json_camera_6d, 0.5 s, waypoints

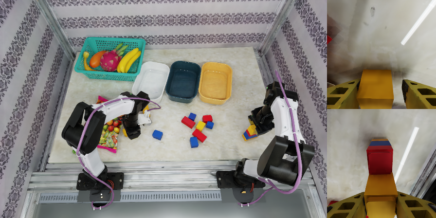R 397 81 890, 1 49 87, 29 83 -47, 31. L -161 109 995, -17 56 81, 46 77 -44, 46. Camera 939, -2 -49 -87
{"right": {"position": [0.397, 0.081, 0.890], "rotation": [0.957, -0.260, 0.132, 0.291, 0.831, -0.474], "gripper": 0.031}, "left": {"position": [-0.161, 0.109, 0.995], "rotation": [0.874, -0.296, 0.385, 0.457, 0.773, -0.441], "gripper": 0.046}}

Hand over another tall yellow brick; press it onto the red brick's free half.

{"right": {"position": [0.397, 0.080, 0.886], "rotation": [0.957, -0.260, 0.132, 0.291, 0.830, -0.476], "gripper": 0.050}, "left": {"position": [-0.163, 0.109, 0.989], "rotation": [0.872, -0.286, 0.398, 0.457, 0.767, -0.449], "gripper": 0.000}}
